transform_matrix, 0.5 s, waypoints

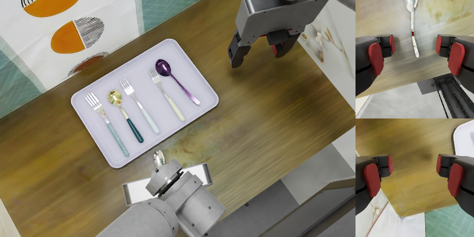R 442 -293 112, 0 0 -100, 35 94 0, 106. L 273 118 49, 0 -1 -100, -39 -92 0, 106. Camera 222 128 1032, 20 -14 -97, -56 -83 0
right matrix: -0.935 0.354 0.003 0.442 0.354 0.935 0.002 -0.293 -0.002 0.003 -1.000 0.112; gripper: 0.106
left matrix: 0.922 -0.386 0.005 0.273 -0.386 -0.922 -0.007 0.118 0.007 0.005 -1.000 0.049; gripper: 0.106

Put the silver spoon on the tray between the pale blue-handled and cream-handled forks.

right matrix: -0.937 0.349 0.003 0.442 0.349 0.937 0.001 -0.291 -0.002 0.003 -1.000 0.111
left matrix: 0.980 -0.196 0.009 0.274 -0.196 -0.980 -0.014 0.118 0.012 0.012 -1.000 0.050
